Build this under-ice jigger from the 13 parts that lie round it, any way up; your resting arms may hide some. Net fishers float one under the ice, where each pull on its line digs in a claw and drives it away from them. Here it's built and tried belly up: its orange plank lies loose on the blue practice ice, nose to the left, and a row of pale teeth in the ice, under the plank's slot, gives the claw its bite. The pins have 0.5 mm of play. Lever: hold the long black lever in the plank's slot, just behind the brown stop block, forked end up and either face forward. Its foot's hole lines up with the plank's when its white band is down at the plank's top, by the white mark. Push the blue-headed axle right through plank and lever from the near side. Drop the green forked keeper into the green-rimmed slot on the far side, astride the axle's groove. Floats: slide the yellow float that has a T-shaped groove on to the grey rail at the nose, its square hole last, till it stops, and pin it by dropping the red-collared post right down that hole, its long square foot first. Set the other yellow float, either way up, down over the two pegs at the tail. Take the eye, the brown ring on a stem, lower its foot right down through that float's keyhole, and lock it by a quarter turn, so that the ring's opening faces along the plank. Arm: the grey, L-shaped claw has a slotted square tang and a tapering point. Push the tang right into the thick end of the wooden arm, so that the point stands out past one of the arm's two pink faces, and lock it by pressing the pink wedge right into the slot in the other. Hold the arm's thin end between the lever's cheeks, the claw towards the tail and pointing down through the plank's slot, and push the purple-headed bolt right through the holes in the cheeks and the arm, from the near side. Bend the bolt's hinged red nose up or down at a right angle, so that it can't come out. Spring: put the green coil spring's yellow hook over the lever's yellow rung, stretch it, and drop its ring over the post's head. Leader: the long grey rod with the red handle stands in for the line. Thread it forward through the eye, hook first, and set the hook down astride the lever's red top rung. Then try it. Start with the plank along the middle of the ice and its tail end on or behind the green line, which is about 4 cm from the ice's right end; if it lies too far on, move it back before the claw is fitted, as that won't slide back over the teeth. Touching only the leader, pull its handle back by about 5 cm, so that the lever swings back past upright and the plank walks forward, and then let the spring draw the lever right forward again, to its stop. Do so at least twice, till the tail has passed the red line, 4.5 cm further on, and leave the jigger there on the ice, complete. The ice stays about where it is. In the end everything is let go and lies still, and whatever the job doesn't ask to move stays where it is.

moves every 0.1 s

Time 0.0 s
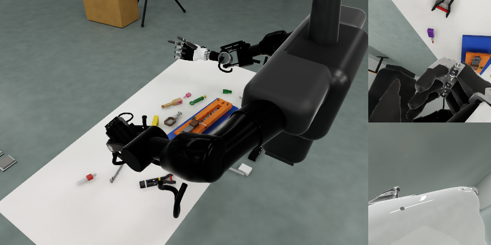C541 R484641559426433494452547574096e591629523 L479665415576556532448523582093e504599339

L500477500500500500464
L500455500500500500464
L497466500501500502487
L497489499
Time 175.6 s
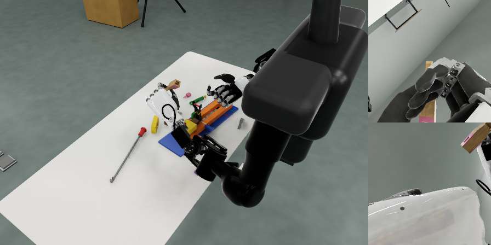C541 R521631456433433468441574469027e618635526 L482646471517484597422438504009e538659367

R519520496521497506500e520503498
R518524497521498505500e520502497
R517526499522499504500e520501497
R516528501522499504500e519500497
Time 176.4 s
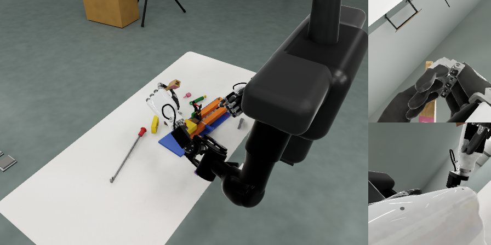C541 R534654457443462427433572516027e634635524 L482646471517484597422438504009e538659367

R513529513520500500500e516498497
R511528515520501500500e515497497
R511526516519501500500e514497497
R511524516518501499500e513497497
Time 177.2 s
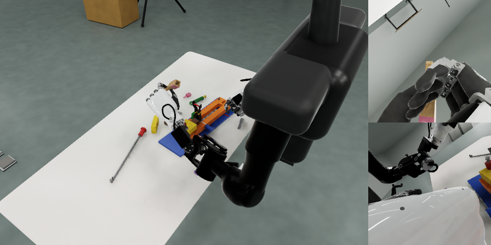C541 R543673470441504419433554551027e644633522 L482646471517484597422438504009e538659367

R506511513510501500500e507497498
R506510511509501499500e506498498
R504507509507501500500e505498499
R503504507505500500500e504498499
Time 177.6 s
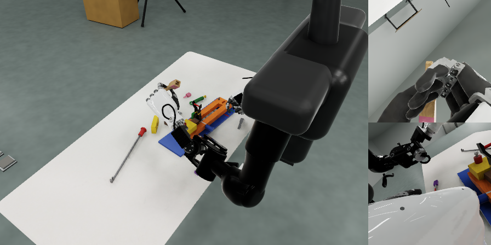C541 R544677474440514421434548558027e646632521 L482646471517484597422438504009e538659367

R502503504e502499500
Re501499500
hold
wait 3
R501501500501500500500e501500500
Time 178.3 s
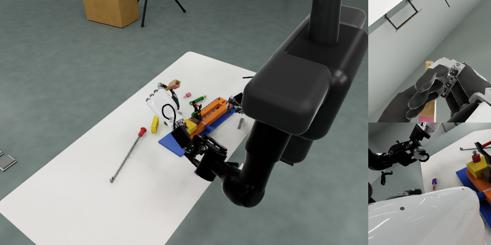C541 R545677475440515421434547559027e647632521 L482646471517484597422438504009e538659367

R503503500504498500500e502499499
R507506501509495501500e503499499
R509508502513493501500e505498499
R511511505516492500500e505497499
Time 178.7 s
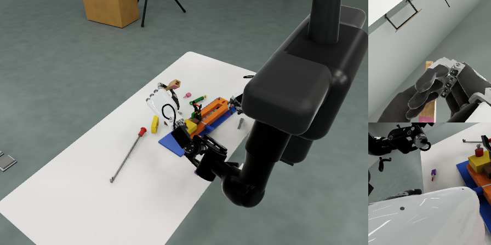C541 R548681476447527420429537560027e648631521 L482646471517484597422438504009e538659367

R513513507519490500500e506497499
R514515510521490500500e507496498
R515515514522490500500e507496498
R515515517523490499500e507496498
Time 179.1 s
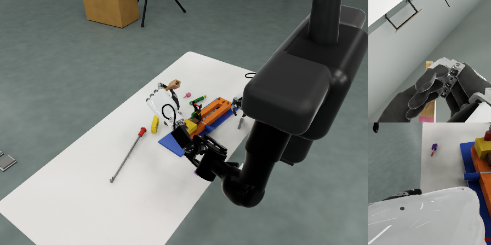C541 R554687480459552425420518557027e651630520 L482646471517484597422438504009e538659367

R513514519522491499500e506496499
R512511519521492499500e505497499
R510509519519494499500e505497499
R508507517516495499500e504498499
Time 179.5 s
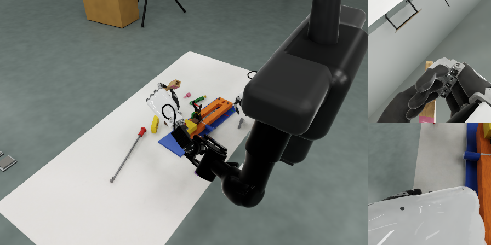C541 R559693488468573440414503551027e653629520 L482646471517484597422438504009e538659367

R506504513512496499500e503498499
R503501508507498500500e502499499
R501500503e501500500
R500499501
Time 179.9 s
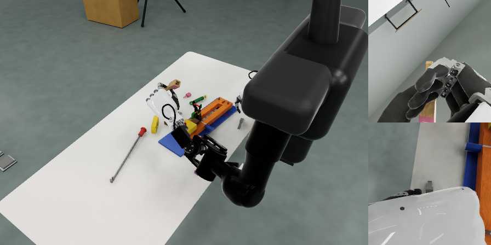C541 R560694491470578445412500548027e654628519 L482646471517484597422438504009e538659367

hold
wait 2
R498507499
R497513497
R497513496
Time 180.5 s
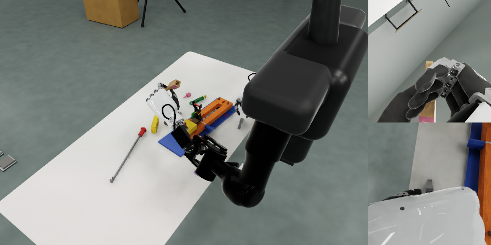C541 R560697490470578446413500548027e653630518 L482646471517484597422438504009e538659367

R497509497
R497508497
R498507497e501509490
R498506498e502509490
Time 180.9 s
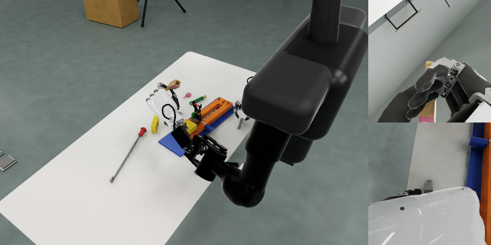C541 R559700489469578446412499548027e653633516 L482646471517484597422438504009e538659367

R499507498
R499507498
R499506498
R499503499
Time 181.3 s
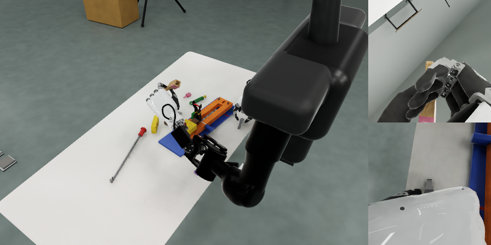C541 R559703489470578446413500549027e653634515 L482646471517484597422438504009e538659367

hold
hold
hold
R499500499500500500469
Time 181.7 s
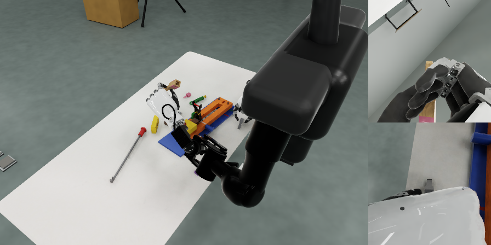C541 R559703489469578446413500548020e653635514 L482646471517484597422438504009e538659367

R499500500500500500469
R499500500500500500493
R500500500500500500492
R500500500500500500492
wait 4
L519509516493508505497e494499501
L556531538482523514497e484497505
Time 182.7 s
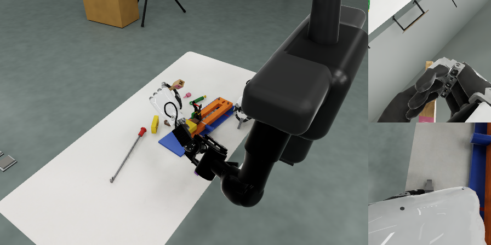C541 R559703489469578446413499549013e652635514 L489651476528494596427434517009e536659368

L561538537480526516497e481496506
L527519515490513508497e489497504
L503502503498503502497
hold
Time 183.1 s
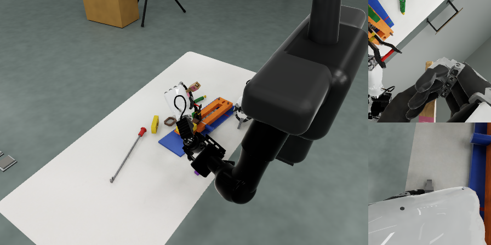C541 R559703489469578446413499549013e653635515 L501658483544510589438431537009e532658369

hold
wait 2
R500487500
R500475500
R499481501
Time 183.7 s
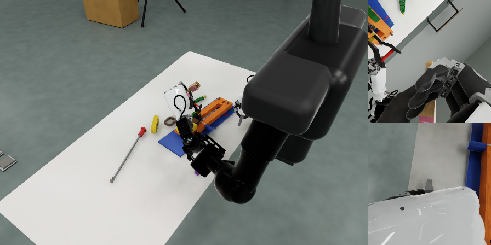C541 R558697489469578445412499548013e653633516 L500658483544510589439431538009e532658369

R500495501
R501500500
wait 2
R486490495499498505492e495504500
R453463479494494518492e483516498
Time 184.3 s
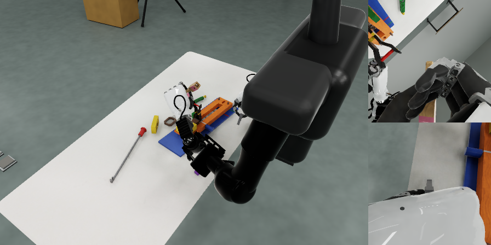C541 R554693486466575443411495546013e651634516 L500658483544510589439431538009e532658369

R418425461489490533492e467528495
R408393448486486543492e453534492
R423378444487483545492e448530491
R449388452490485539492e452523491
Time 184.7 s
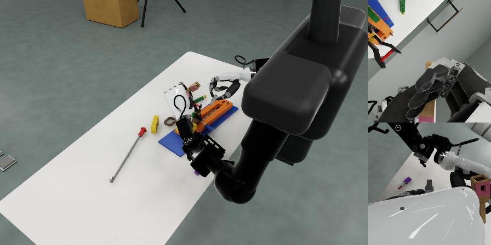C541 R523652466448537423418452532013e635645513 L500658483544510589439431538009e532658369

R474424469493490526492e467513493
R491468487497496510492e485505497
R497494498
hold
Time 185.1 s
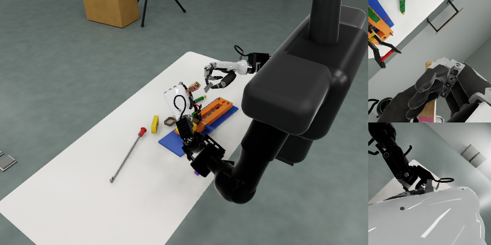C541 R519638461448526419424442530013e628648512 L500658483544510589439431538009e532658369

hold
hold
R495497503502499503492e494498505
R486492509506497507492e484493513
R483491511507497507492e481491515
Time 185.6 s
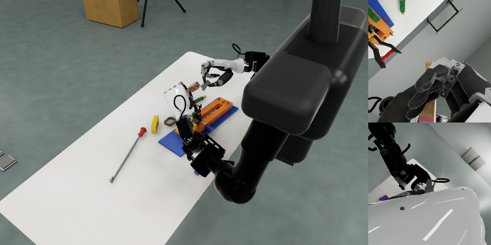C541 R516637462449527418427436525013e625647514 L500658483544510589439431538009e532658369

R490494507504499504492e489494509
R497498502
hold
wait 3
R499502501501501500492
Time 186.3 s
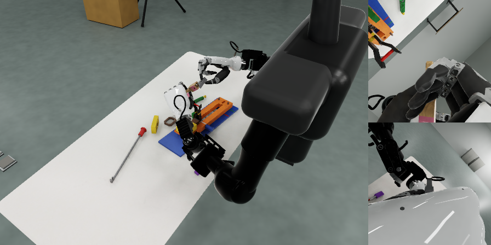C541 R514636464448527419429434523013e623645516 L500658483544510589439431538009e532658369

R498505503
R499504502
R499503502
R498504502
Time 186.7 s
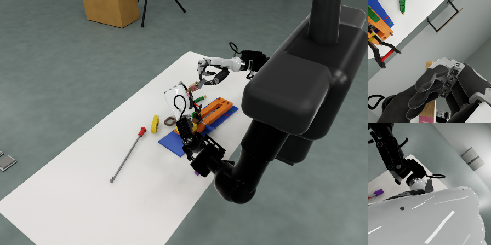C541 R513637465448528420429434523013e623645516 L500658483544510589439431538009e532658369

R497505503
R497504503501501500492
R497504503
R497504504
